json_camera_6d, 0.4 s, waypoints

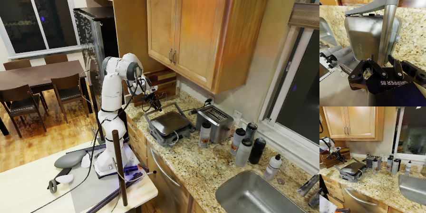R -8 33 1608, 47 83 28, -52 0 85, 55. Camera 1085, 0 -84 -54
{"arm": {"position": [-0.008, 0.033, 1.608], "rotation": [-0.713, 0.550, -0.435, -0.519, 0.004, 0.855], "gripper": 0.055}}

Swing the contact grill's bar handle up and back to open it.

{"arm": {"position": [-0.008, 0.031, 1.605], "rotation": [-0.710, 0.555, -0.433, -0.517, 0.006, 0.856], "gripper": 0.055}}
